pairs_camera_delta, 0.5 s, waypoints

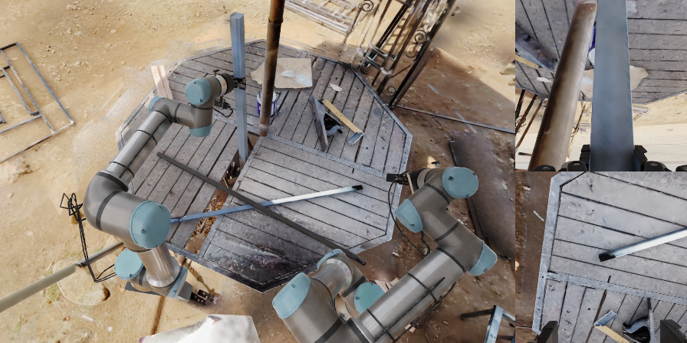R 505 29 988, 5 1 100, -99 -12 5, 87. L -76 -371 1136, 36 -41 84, -92 -32 24, 38. Camera 1298, 0 -49 -87

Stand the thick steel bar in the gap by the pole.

L: position x=+26 y=+56 z=+216 rotation rx=-0.6 ry=+0.4 rz=-0.2 grip=-38
